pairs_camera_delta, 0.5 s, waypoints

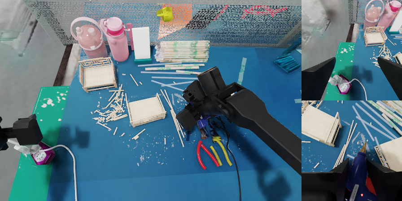R 147 21 653, -27 5 96, 75 -61 25, 28. L -358 50 476, -7 -42 90, 100 -8 4, 86. Camera 720, 0 -37 -93

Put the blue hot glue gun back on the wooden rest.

R: position x=+78 y=-99 z=+43 rotation rx=+0.0 ry=+4.3 rz=+10.9 grip=-28 | L: position x=+0 y=+0 z=+0
